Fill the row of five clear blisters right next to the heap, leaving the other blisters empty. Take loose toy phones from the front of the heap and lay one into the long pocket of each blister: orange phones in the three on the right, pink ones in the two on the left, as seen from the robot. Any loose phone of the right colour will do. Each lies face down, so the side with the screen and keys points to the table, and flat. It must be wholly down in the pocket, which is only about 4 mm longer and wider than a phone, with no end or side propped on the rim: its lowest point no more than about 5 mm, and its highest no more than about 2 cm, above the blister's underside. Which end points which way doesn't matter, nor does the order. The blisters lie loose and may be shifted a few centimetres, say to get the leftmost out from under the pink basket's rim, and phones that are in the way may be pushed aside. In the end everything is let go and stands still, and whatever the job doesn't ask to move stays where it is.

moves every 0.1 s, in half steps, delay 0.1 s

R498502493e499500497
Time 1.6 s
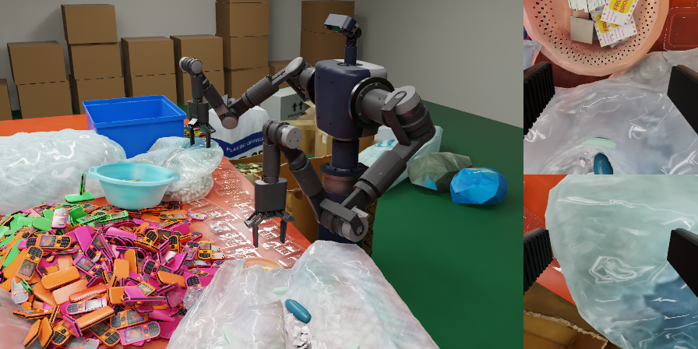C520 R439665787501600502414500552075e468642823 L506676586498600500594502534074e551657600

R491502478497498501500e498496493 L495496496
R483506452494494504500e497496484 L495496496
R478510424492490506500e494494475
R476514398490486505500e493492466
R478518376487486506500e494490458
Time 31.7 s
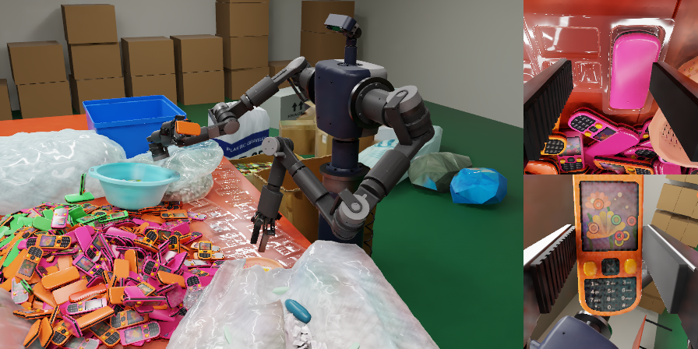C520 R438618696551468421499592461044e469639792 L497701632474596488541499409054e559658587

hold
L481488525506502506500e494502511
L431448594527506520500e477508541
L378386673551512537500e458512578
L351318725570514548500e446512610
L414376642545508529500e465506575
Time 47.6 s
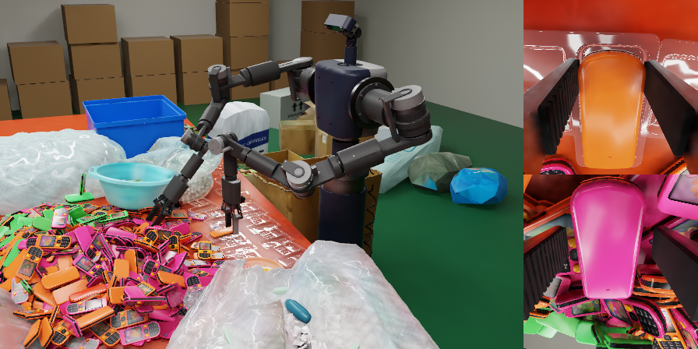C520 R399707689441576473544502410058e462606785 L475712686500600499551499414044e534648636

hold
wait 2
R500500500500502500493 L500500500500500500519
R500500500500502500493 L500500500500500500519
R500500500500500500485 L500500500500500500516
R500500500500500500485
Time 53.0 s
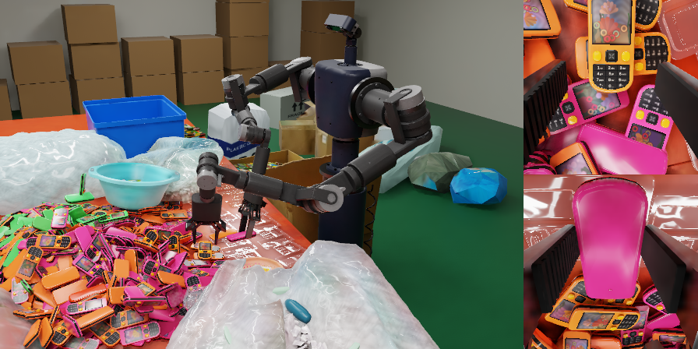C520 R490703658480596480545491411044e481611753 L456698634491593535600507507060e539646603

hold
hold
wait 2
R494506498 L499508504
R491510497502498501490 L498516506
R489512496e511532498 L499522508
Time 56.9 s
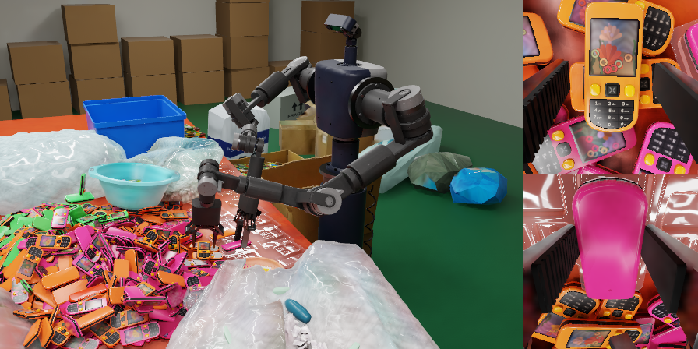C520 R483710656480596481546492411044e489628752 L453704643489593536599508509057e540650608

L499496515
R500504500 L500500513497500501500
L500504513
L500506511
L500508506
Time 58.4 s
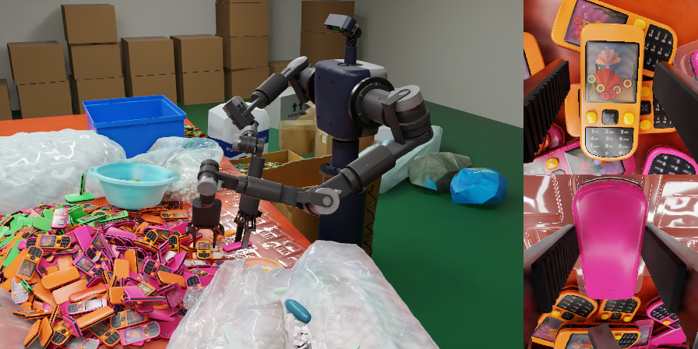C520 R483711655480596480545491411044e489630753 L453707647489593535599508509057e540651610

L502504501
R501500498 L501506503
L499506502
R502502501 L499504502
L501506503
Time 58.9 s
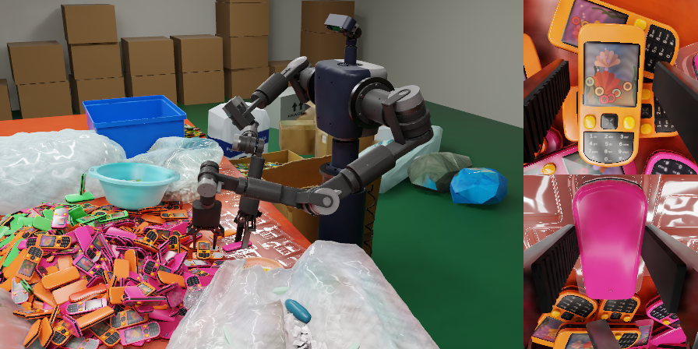C520 R484711655480596480545491411044e489630753 L453709648489593535599508509057e540651611

L501504503
L500502500
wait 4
L500504500
L500504500
L500504500
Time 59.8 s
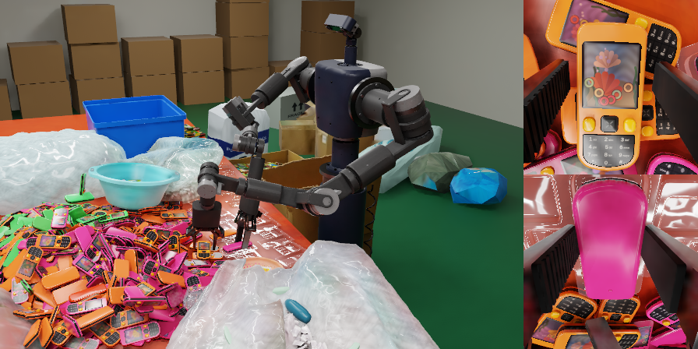C520 R484711655480596480545491411044e489630753 L453709648489593535599508509057e540651611

hold
hold
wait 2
R500500500500500500519 L502500501500500500493
R501498498500500500519 L500500500500500500493
R500500500500500500515 L500500500500500500485
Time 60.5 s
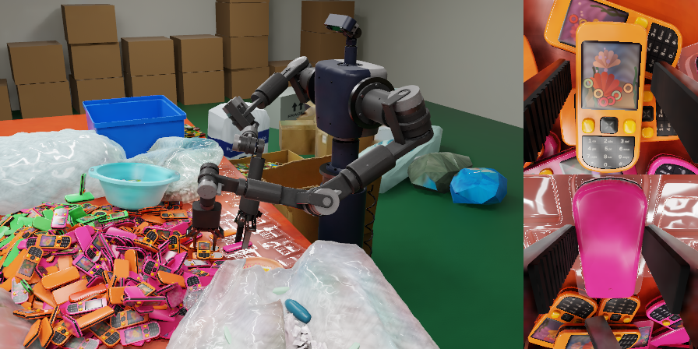C520 R484711655480596480545491411057e489630753 L453710648489593535599508509050e540651611

L500498500500500500485
L500500500500500500485
L500500500500500500485
L500500500500500500493
L500500500500500500493
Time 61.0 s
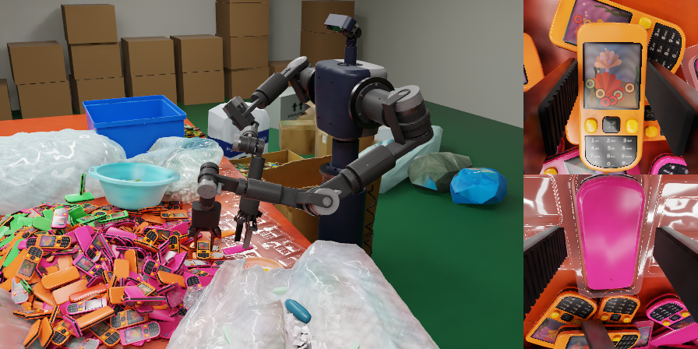C520 R484711655480596480545491411060e489630753 L452710648488593535599509509044e540651611

R500488500 L501490498500500500493
R502478501 L501480496
R502472501 L502474494
R501472503 L500472494
R501474503 L498472493
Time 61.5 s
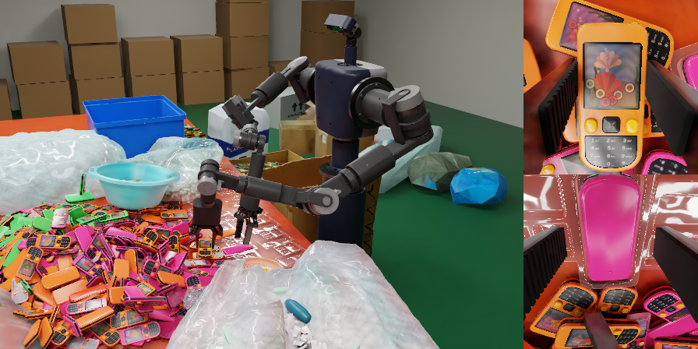C520 R484706656480596480545491411060e488628753 L454706648490593535599508508044e540651611

R502474501 L499472496
R502472501 L499470496
R501472503 L499470496
R499484502 L498482495
R498494499 L497494497
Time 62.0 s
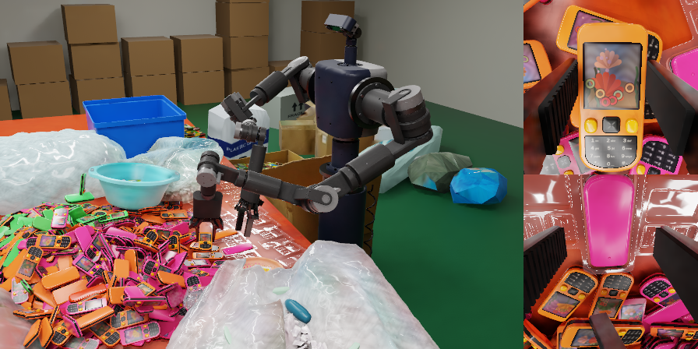C520 R485700656480596480545491411060e487626753 L454700647490593535599508508044e539649610

hold
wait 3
R500502506501504496500e499502502
R497506520503514484500e492504510
R498506537505528468500e485508518
R497504552506540453500e477512530
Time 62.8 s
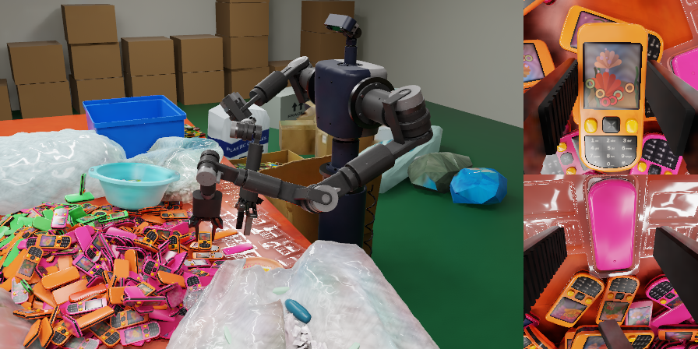C520 R485700660490598484535488407060e485627755 L454700647489593535599508508044e538648609

R500492559506550441500e472514539
R500472561506556430500e467514546
R495446556503558420500e464516553
R483416549498560415500e462516559
R465386545491558410500e462514565
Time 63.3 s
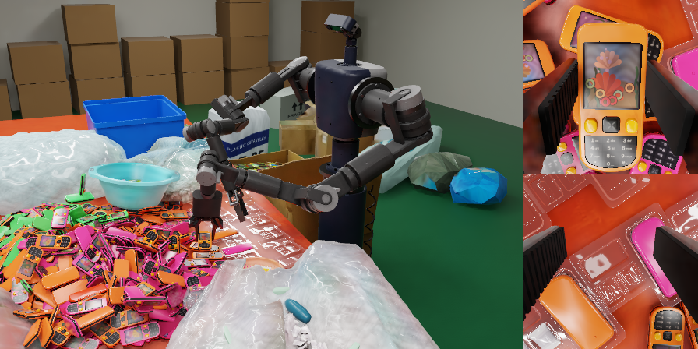C520 R486688674547586478476489404060e478630766 L454700647489593535599508508044e538648609

R440360545484554412500e463512568
R414342552479550416500e465510568
R392334566472544422500e467508569
R377338584467538431500e470504568
R377350597464534441500e475504565
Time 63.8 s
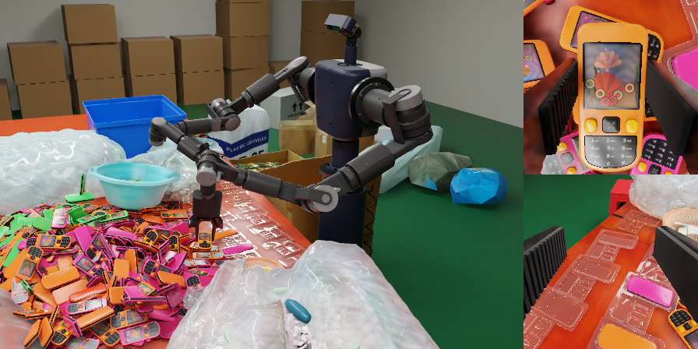C520 R465646689575526440436505423060e469632782 L454700647489593535599508508044e538648609

R386370602466528452500e479502558
R404400598470522464500e483498547
R428426579477516475500e488498534
R457460551486508486500e493496521
R483484519495504496500e495496507
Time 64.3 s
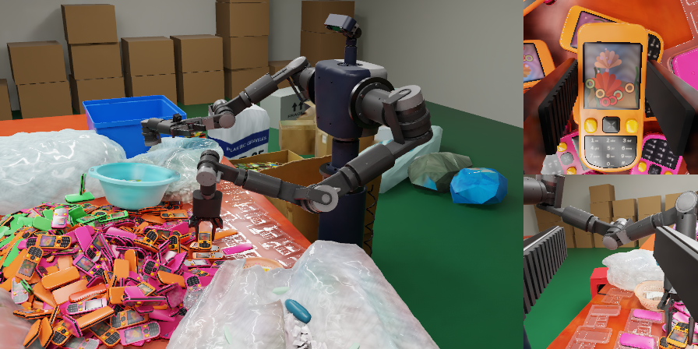C520 R444622710566487426426509433060e466633793 L454700647489593535599508508044e538648609

R497498503
hold
hold
hold
L499498502500502500490e500500500
L497496508501506504490e502502501
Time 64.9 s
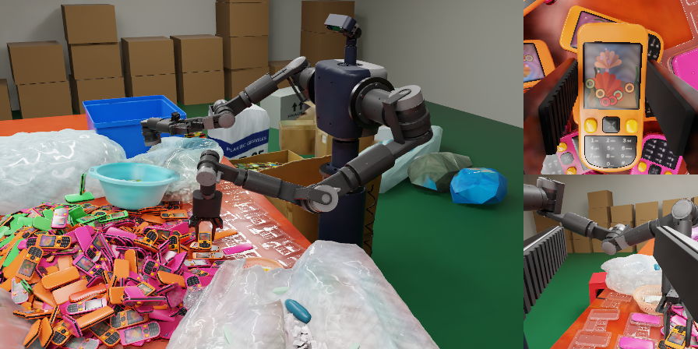C520 R444622711565487425426509433060e465633794 L454700647489593535599508508043e538649609

L492492512501512509490e503504503
L490488518500518513490e502504505
L487482525500524517490e502506505
L485478531498528523490e504508506
L484476535500532525490e506510506
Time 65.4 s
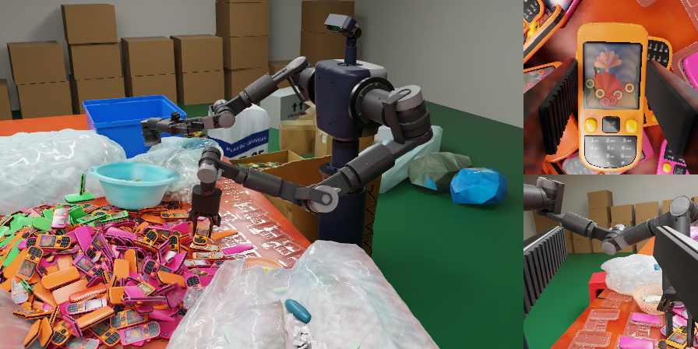C520 R444622711565487425426509433060e465633794 L451696651483591537597522490043e539649610

L484472541498536529490e506510508
L482466545498538531490e505510510
L483462549496542535490e504510512
L482456551495544539490e507512511
L485452554494544540490e507512511
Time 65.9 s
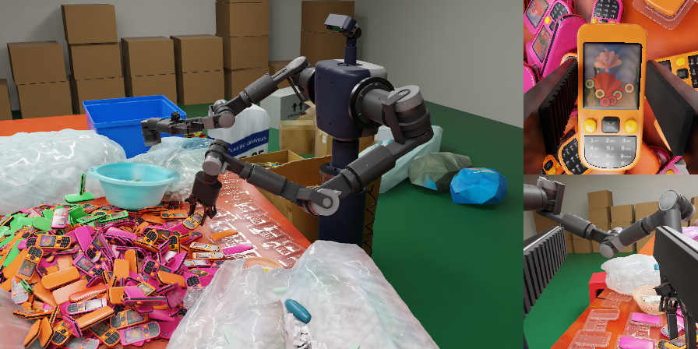C520 R444622711565487425426509433060e465633794 L445686662470585543574549454043e540652612

L487448555494544542490e506512513
L491446556491546544490e506512513
L495442557490544545490e505512515
L497438558490544547490e508512513
L499438557488542547490e506510513
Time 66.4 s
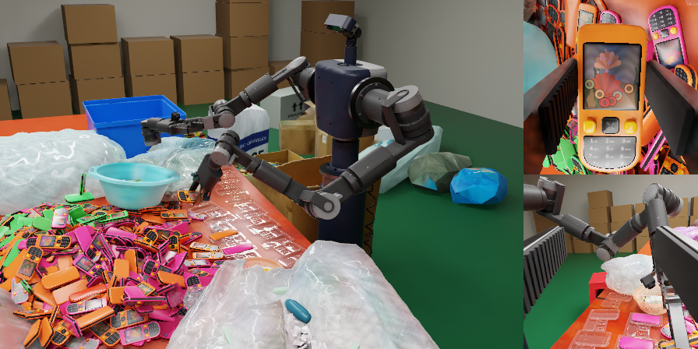C520 R444622711565487425426509433060e465633794 L442671677457574552522565427044e542655615

L502436556488540547490e506510513
L507434553487540549490e508512513
L512434551487536549490e508512513
L513436549488534547490e508512513
L516438546487532544490e506510513
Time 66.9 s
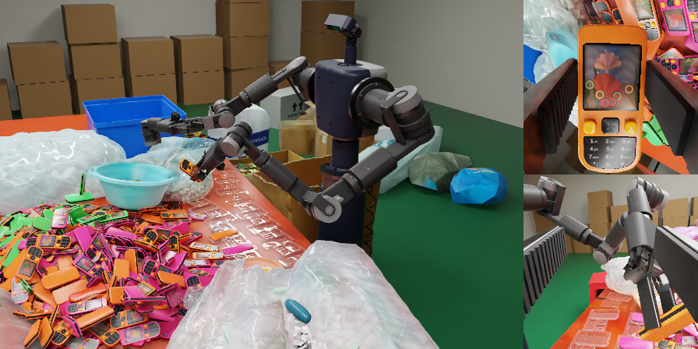C520 R444622711565487425426509433060e465633794 L444654691448559562466552422044e544658618

L517438542487528542490e506508513
L518442538487524542490e507510511
L518446534489522538490e507510509
L519452530490520535490e506508508
L516458527491516531490e506508508
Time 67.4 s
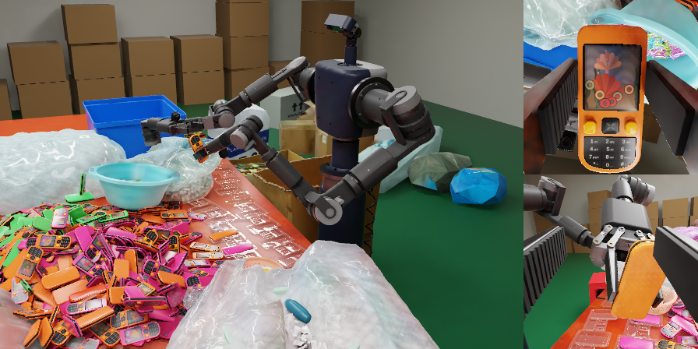C520 R444622711565487425426509433060e465633794 L448638701443546569434524429044e546660621

L515466522493512525490e506506506
L513472517495510520490e504504506
L509480512495508513490e503502503
L506490506497504508490e501502503
L503496503e502502501
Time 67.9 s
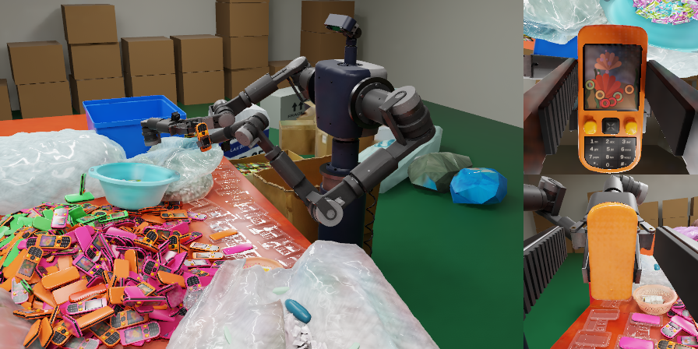C520 R444622711565487425426509433060e466633793 L451632704442540571425510434044e547661622

hold
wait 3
R512496489498498499500e506506483
R535494466496496499500e525530452
R544494454494498498500e543548430
R530496464494502498500e540540442
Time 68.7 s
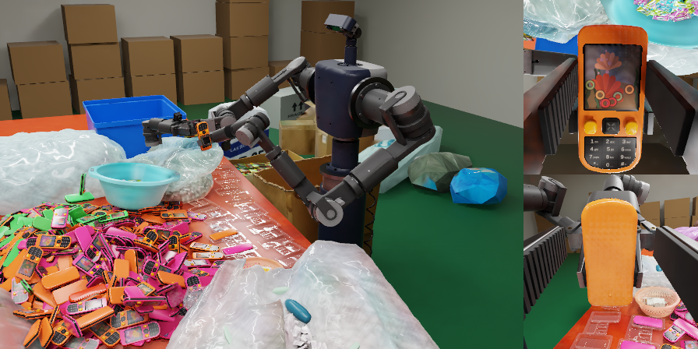C520 R448621706566486426427509433060e468637789 L451632705442539571425509434044e547661622

R512498485e520520473
R503498497
hold
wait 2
R503500499498502499500
R504498499
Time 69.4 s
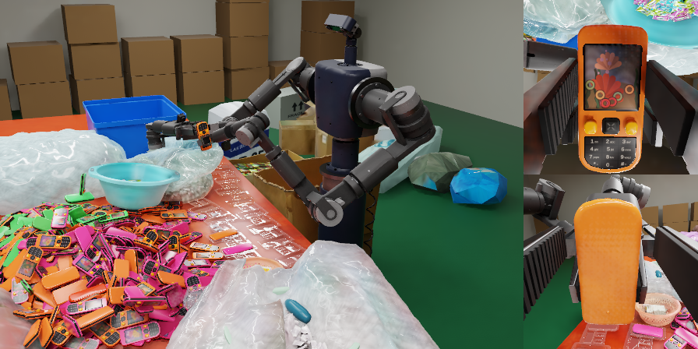C520 R450621704565485426426508434060e473641783 L451632705442539571425509434044e547661622

R504500499
hold
hold
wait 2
R500500500500502500493
R500500500500502500493
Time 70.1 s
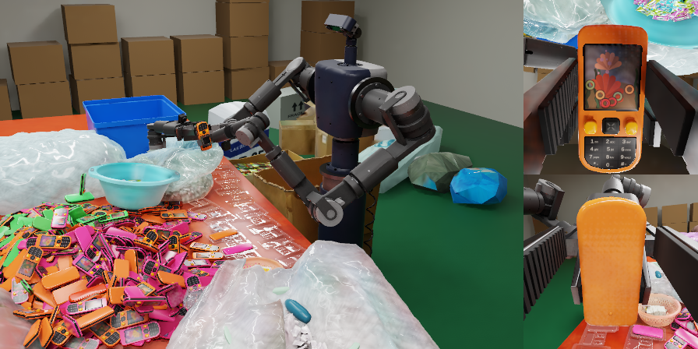C520 R450621704564484425425508434059e474642783 L451632705442539571425509434044e547661622

R500502500500500500485
R500500500500500500485
R500498500500500500485
R500500500500500500485
R500500500500500500493
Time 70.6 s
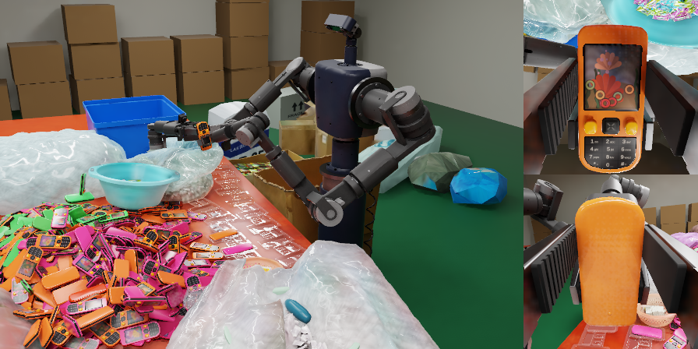C520 R450621704564484425425508434044e474643783 L451632705442539571425509434044e547661622

R500500500500500500493
R500500500500500500493
hold
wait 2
L500500500500500500517
L500500500500500500517
